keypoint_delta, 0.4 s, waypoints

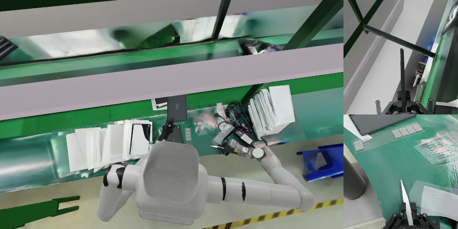R 344 1194 232, -72 63 31, 38 -2 93, 9. L 18 961 336, 46 -22 86, 43 90 0, 6. Camera 1210, 1 93 36, 100 -2 0

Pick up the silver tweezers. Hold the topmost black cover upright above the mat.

R500500499495501487505500512 L500500500497494500503506500
